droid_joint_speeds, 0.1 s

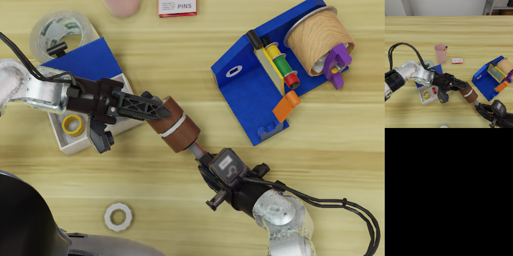R joints 21 -32 8 -22 12 15 40, 202 -98 56, 55 68 -48, -75 66 6, 20. L joints -57 39 -59 24 69 -56 16, 264 -27 114, -5 -88 -47, -27 -44 86, 52. Camera 1 -204 877, 30 15 -94, 6 -99 -14

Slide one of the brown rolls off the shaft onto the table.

[0.00, 0.00, 0.00, 0.00, 0.00, 0.00, 0.00, 1.00, -0.33, 0.07, -0.06, 0.45, 0.22, -0.31, 0.52, 0.45]
